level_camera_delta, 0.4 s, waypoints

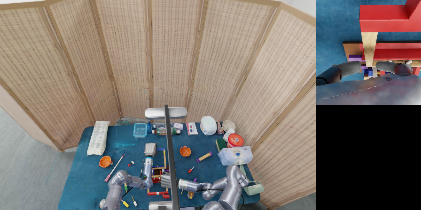R 62 1175 402, -2 93 36, -100 0 -6, 24, tips -11 100 117, -23 128 134, -28 81 85, -45 83 78, -63 85 73. L -8 1152 622, 48 80 37, -6 -39 92, 12, tips -6 95 114, 14 112 143, 16 84 79, 34 90 74, 51 88 66. Camera 1247, 0 72 69, 100 0 0

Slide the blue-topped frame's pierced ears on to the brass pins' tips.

R500515504500500500507t500500500i500500500 L500500500500500500488t500500500i500500500
